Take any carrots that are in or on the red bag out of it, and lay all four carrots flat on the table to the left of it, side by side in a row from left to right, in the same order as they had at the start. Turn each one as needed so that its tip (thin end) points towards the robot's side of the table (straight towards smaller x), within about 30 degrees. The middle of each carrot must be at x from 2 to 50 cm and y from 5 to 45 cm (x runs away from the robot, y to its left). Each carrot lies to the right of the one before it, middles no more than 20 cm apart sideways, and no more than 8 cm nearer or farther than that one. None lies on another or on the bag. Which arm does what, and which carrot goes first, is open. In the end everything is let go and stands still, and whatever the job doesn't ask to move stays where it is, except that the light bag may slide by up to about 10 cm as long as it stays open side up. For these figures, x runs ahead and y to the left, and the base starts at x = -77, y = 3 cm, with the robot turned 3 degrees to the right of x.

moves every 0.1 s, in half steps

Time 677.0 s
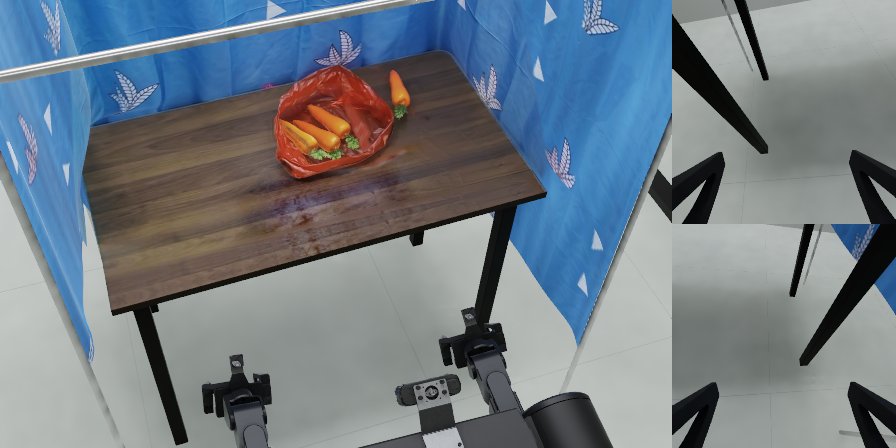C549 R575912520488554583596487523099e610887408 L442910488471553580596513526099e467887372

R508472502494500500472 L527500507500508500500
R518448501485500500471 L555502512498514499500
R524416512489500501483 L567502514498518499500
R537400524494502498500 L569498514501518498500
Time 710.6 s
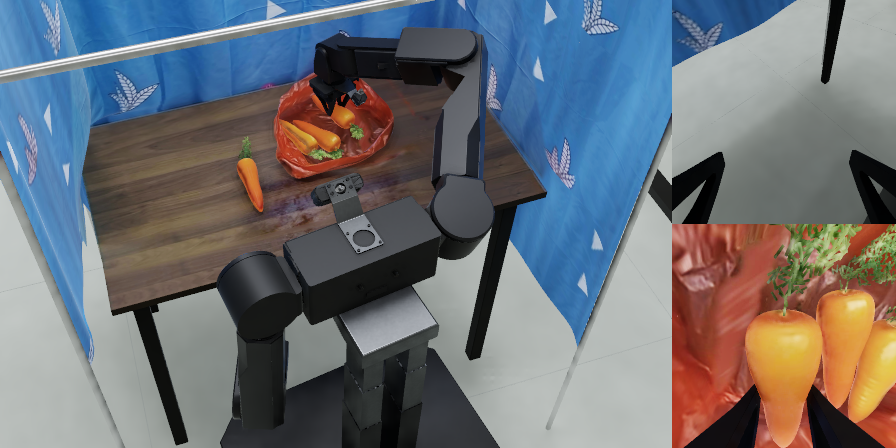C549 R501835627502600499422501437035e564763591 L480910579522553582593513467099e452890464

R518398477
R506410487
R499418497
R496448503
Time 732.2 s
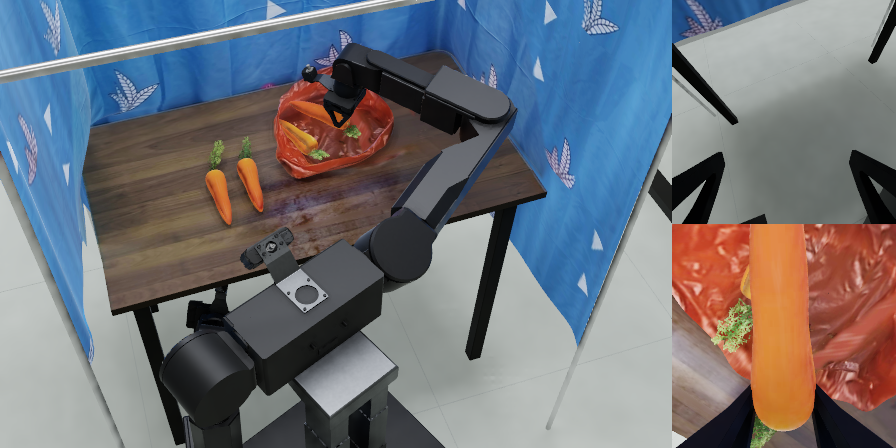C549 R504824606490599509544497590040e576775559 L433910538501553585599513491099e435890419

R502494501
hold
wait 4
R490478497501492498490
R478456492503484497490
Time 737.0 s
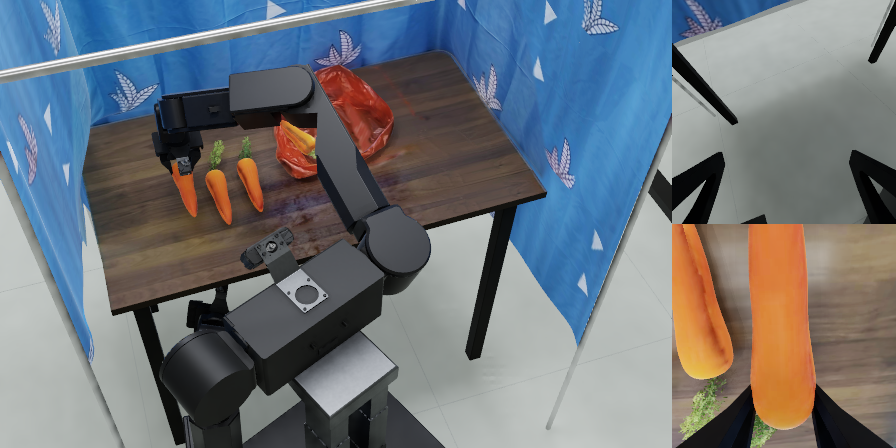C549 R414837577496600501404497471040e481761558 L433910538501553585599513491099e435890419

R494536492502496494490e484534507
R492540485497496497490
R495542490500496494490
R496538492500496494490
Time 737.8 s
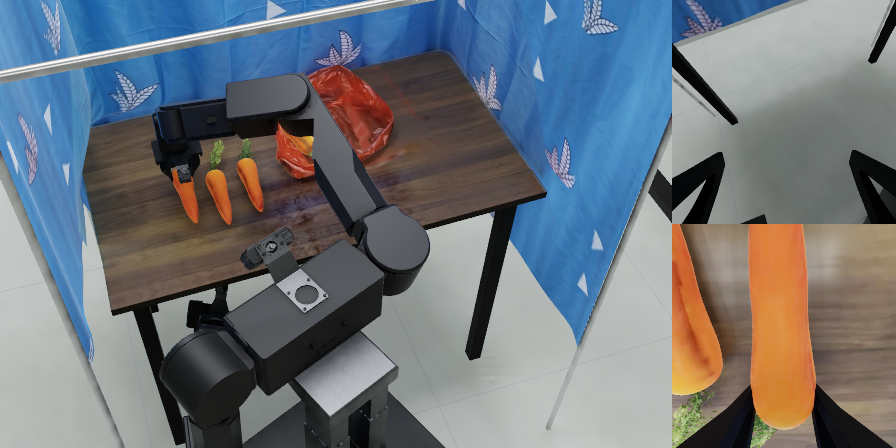C549 R413844578498600501405499470040e479767559 L433910538501553585599513491099e435890419

R496532481495496496490
R498522487498496496490
R496516492
R496516492
R496516492
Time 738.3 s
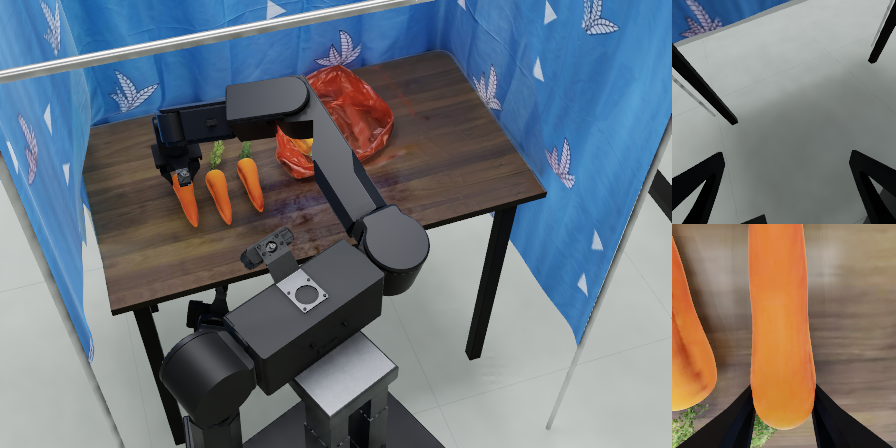C549 R413845577499600500405499470040e479768560 L433910538501553585599513491099e435890419

R498516490
R496514489
R496510492
R498504496
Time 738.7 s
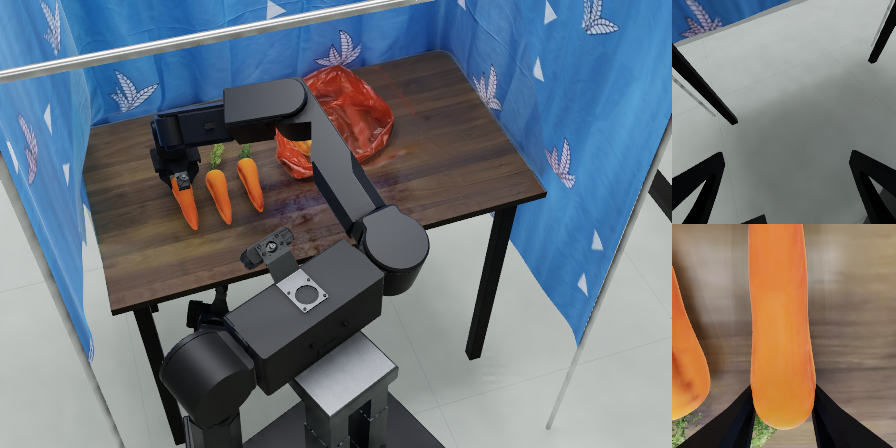C549 R413847576500600500405500469040e478769560 L433910538501553585599513491099e435890419

hold
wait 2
R501502498500500500526
R501502498500500500526
R506472502500498500524
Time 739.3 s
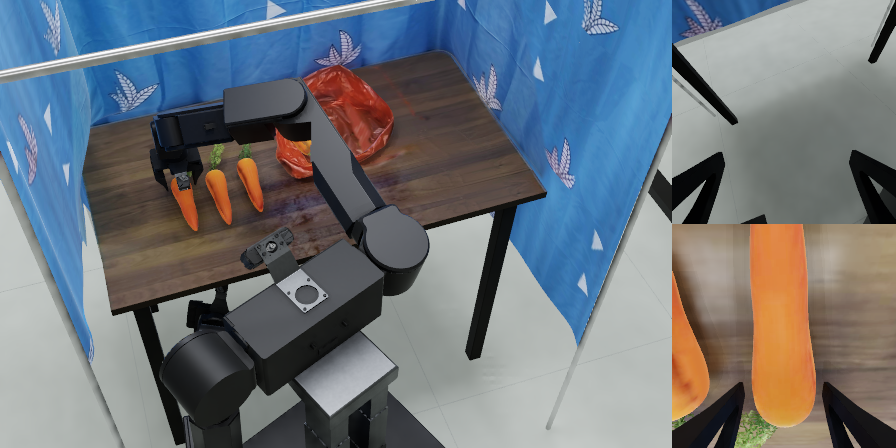C549 R413847576500600499405500469062e478768559 L433910538501553585599513491099e435890419

R512440505499498502506
R526404519502498504500
R535376532502496510500
R564388551501496511500
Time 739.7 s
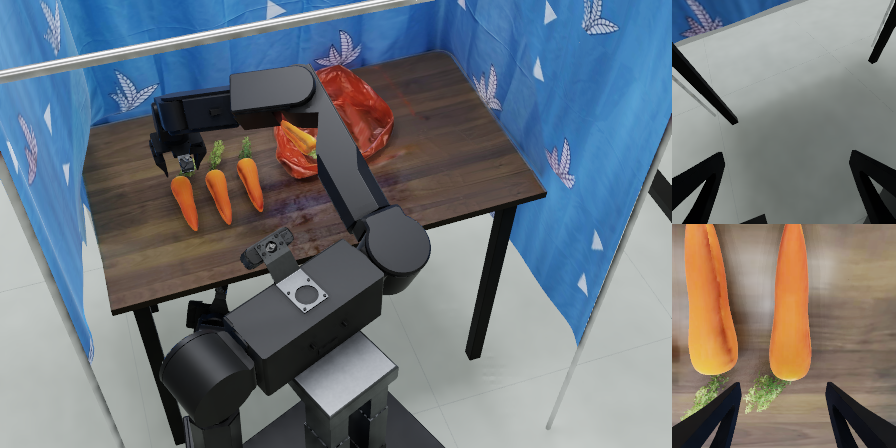C549 R416832576498600497407497464065e484760559 L433910538501553585599513491099e435890419

R583410557498496509500
R585444551496496507500e606478532
R576464546498496509500e599494534
R569476530491494513500
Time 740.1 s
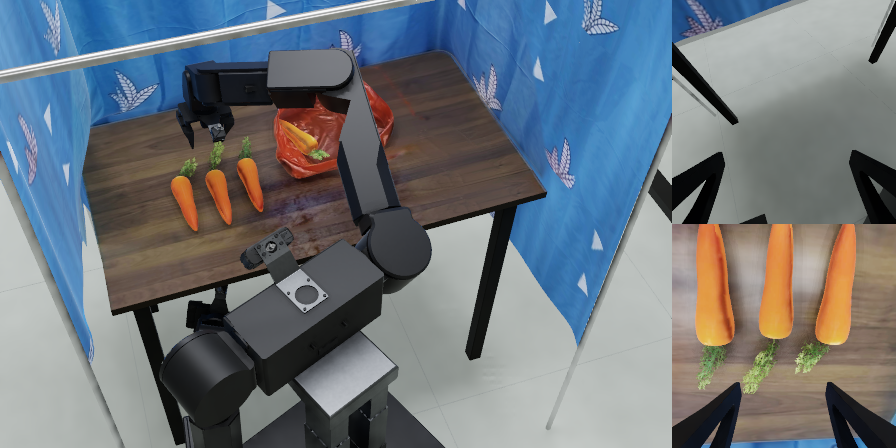C549 R431823585493600494409492460065e501755563 L433910538501553585599513491099e435890419

R546482520496496507500
R547482524499498507500
R555480531499494510500
R577484539495494512500
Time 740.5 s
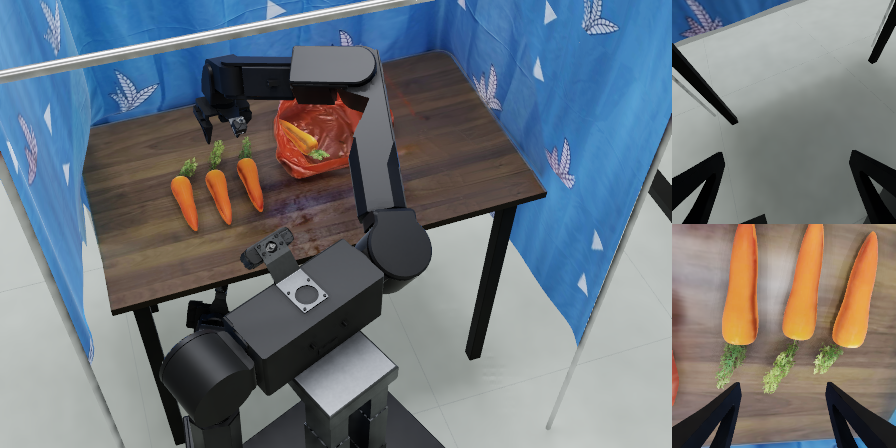C549 R439822589489599490412486454065e512756566 L433910538501553585599513491099e435890419

R561488536496502507500
R554488530498500506500
R553486527498492509500
R573484538498496512500
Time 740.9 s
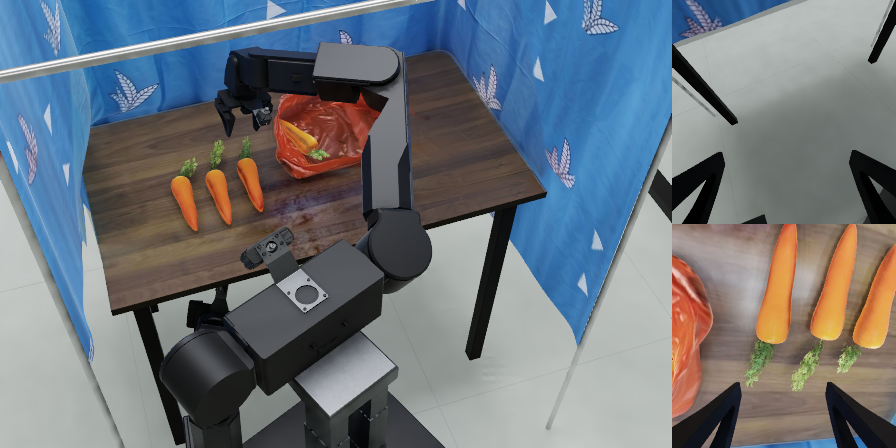C549 R450822595486598487415481451065e523758568 L433910538501553585599513491099e435890419

R558488536499502507500
R554488530498500509500
R554486530499494510500e564516502
R576484543498498512500
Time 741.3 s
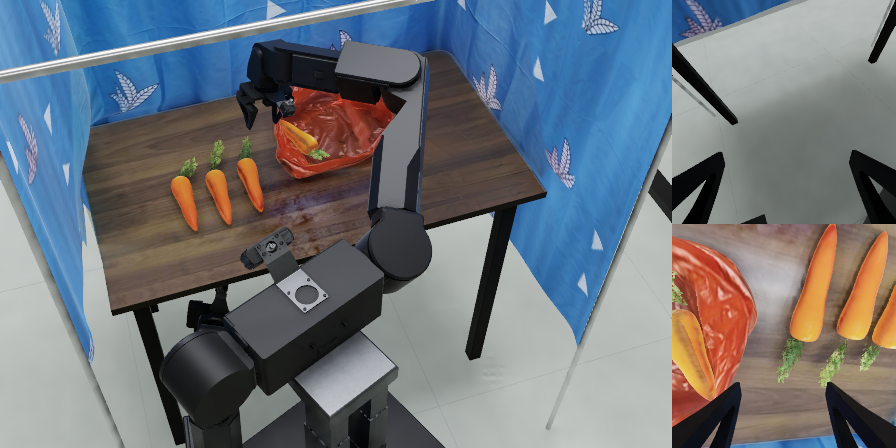C549 R461822600483597484418477448065e534760569 L433910538501553585599513491099e435890419

R554488529495502512500
R549490531498502509500
R558490533498496512500
R576492546497498513500
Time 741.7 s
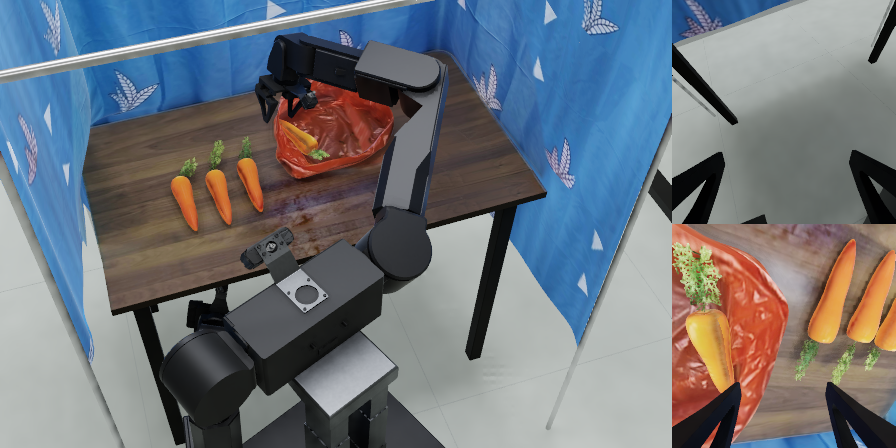C549 R470821605478596481423471444065e543763569 L433910538501553585599513491099e435890419

R562492539498506509500
R550506534498506509500
R548516527498496509500
R558524533496502507500
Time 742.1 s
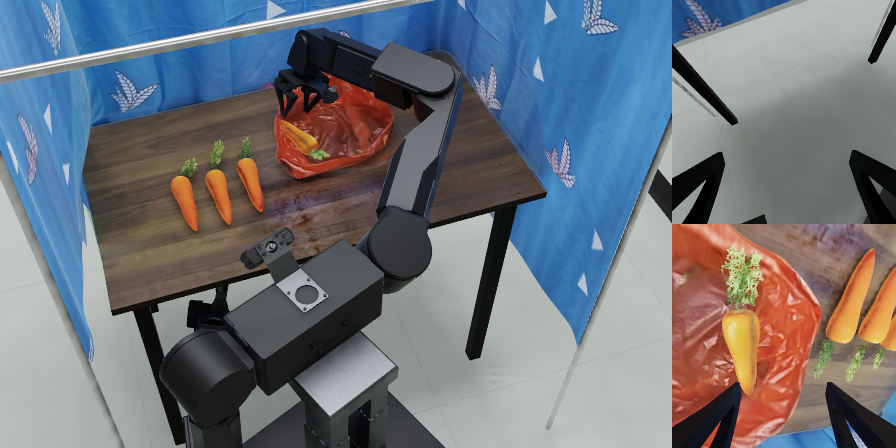C549 R479823610474594479426467442065e550767569 L434910538501553585599513490099e435890419

R557522532496506507500
R533508520499504504500
R521512512
R515516510
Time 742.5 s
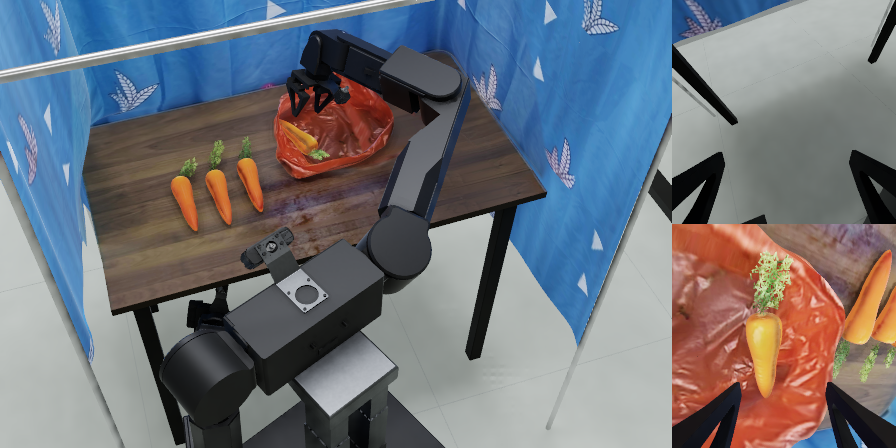C549 R483826612473594478426465442065e553769569 L434910538501553585599513490099e435890419

R516522509
R521520510497504503500
R521516510
R519514511499506504500
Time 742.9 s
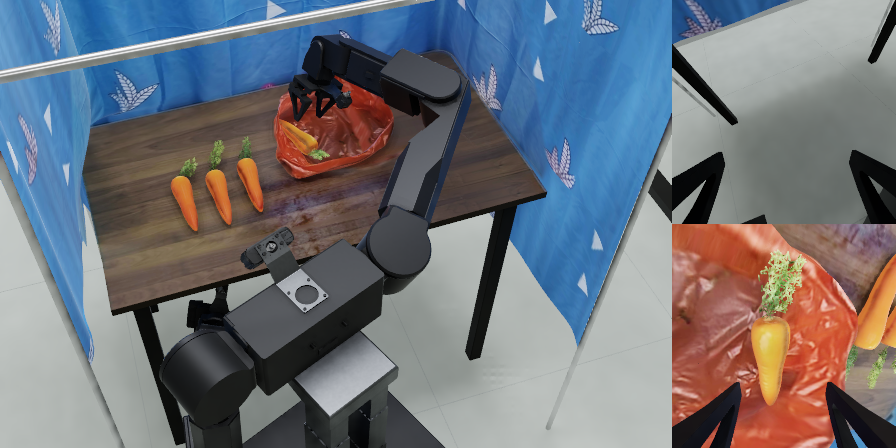C549 R484829613472593477427464442065e553771569 L434910538501553585599513490099e435890419

R516512509
R516514509
R515510507
R513504506
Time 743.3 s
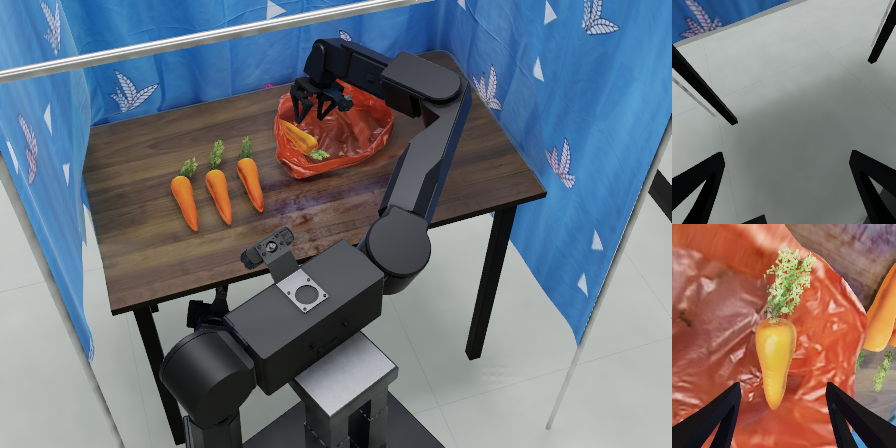C549 R485832613472593477427464442065e554772569 L434910538501553585599513490099e435890419

R513498506
R513498506
R513498506
R512498505
R509498505
